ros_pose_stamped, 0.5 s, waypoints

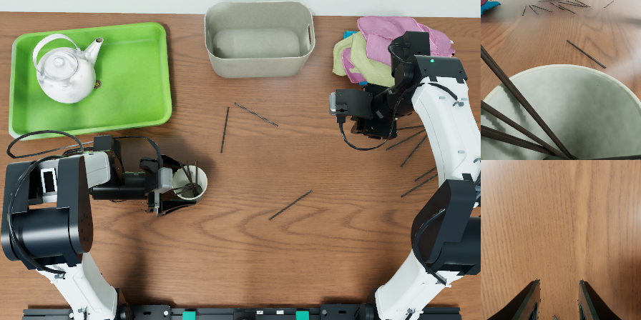R 391 -231 130, 10 24 -97, 99 -8 8, 23. L 274 118 64, 6 -97 -23, -100 -6 0, 67. Camera 44 39 904, 33 -3 -94, -1 -100 3
right_pose: {position: {x: 0.3910, y: -0.2313, z: 0.1303}, orientation: {x: -0.726, y: -0.675, z: -0.121, w: 0.054}}
right_gripper: {position: 0.0233}
left_pose: {position: {x: 0.2741, y: 0.1179, z: 0.0635}, orientation: {x: 0.572, y: -0.538, z: 0.452, w: 0.424}}
left_gripper: {position: 0.0665}

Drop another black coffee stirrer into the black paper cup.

right_pose: {position: {x: 0.4282, y: -0.3145, z: 0.1271}, orientation: {x: -0.653, y: -0.757, z: -0.016, w: 0.000}}
right_gripper: {position: 0.0242}
left_pose: {position: {x: 0.2740, y: 0.1179, z: 0.0635}, orientation: {x: 0.572, y: -0.538, z: 0.451, w: 0.424}}
left_gripper: {position: 0.0655}
